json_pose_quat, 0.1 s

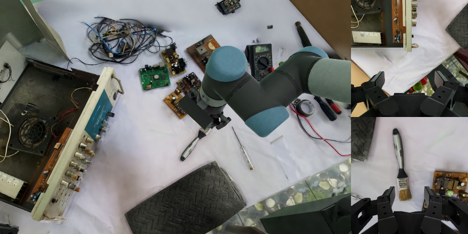R 435 -109 93, 2 6 -100, 93 37 4, 50. L 330 390 315, -1 3 -100, -67 -74 -1, 85. Camera 186 91 853, 35 -15 -93, -40 -92 0
{"right": {"position": [0.435, -0.109, 0.093], "rotation": [0.008, -0.562, -0.827, -0.031], "gripper": 0.050}, "left": {"position": [0.330, 0.390, 0.315], "rotation": [0.010, -0.933, 0.360, 0.010], "gripper": 0.085}}

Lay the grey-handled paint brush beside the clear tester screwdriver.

{"right": {"position": [0.424, -0.121, 0.066], "rotation": [-0.003, -0.517, -0.856, 0.002]}}
